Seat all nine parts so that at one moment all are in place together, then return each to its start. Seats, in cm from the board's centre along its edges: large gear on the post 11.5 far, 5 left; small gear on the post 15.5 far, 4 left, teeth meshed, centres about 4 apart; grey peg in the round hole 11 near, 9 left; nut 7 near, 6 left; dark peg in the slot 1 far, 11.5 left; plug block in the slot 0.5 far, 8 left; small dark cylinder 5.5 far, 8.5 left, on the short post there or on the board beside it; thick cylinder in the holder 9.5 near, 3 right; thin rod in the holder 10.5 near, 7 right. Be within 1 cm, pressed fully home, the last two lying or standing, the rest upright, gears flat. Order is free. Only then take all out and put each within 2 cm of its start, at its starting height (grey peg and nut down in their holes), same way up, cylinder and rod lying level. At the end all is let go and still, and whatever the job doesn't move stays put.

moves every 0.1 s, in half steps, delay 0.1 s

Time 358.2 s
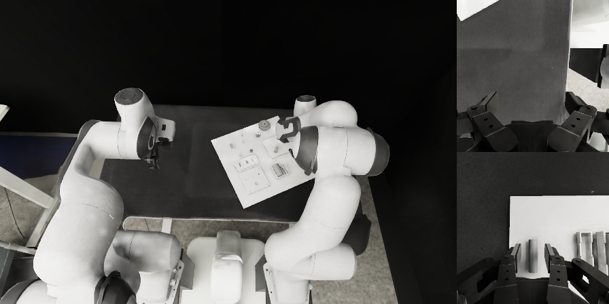C561 R585786399514594468408500460032e565645334 L436719368500600501497501400085e431635249

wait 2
R500502500
R498508500
R498510500
R498514500
R498514500
R500514502
R500512504
R500510506
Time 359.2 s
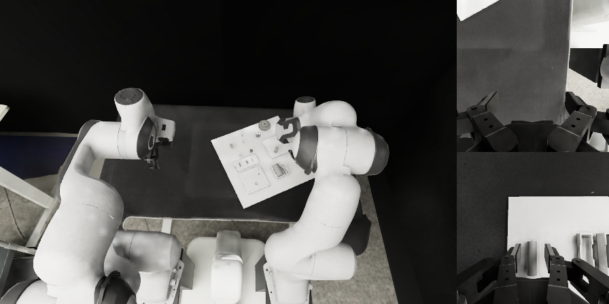C561 R585787398514593467408500460032e565645334 L436719368500600501497501400085e431635249

R500510506
R500508506
R500508506
R500508506
R500508506
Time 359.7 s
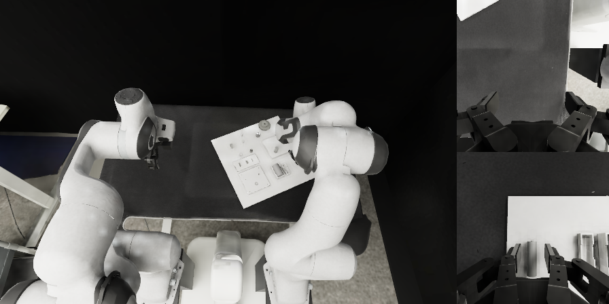C561 R585788398514594468408500460032e565646335 L436719368500600501497501400085e431635249

R500508504
R500508502
R500506500
hold
